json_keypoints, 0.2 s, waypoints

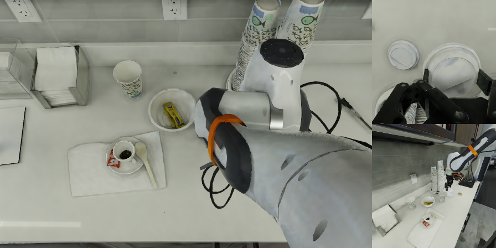R 549 70 166, 2 3 -100, -17 99 2, 74. Camera 204 157 893, 44 7 -89, 14 -99 -1
{"arm": {"points": [547.3, 66.9, 285.7, 557.1, 24.0, 164.6, 541.6, 116.3, 166.9]}}

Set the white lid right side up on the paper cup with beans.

{"arm": {"points": [585.7, 95.9, 277.4, 589.7, 68.8, 157.6, 582.1, 122.0, 157.3]}}
